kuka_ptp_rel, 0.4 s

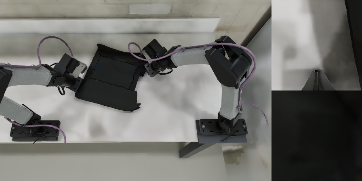R joints 47 113 63 -16 6 8, 303 -101 21, 35 22 -91, 60 -80 3, 0. L joints -35 85 28 -12 -4 -6, 227 252 14, 33 -16 -93, -48 -88 -2, 0. Camera -228 -2 942, 41 -2 -91, -2 -100 2

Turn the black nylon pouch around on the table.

R: PTP_REL {A1 -1.16, A2 7.22, A3 11.49, A4 -4.16, A5 -3.14, A6 -6.25}
L: PTP_REL {A1 -1.69, A2 -10.49, A3 -6.51, A4 -3.96, A5 0.07, A6 -0.24}
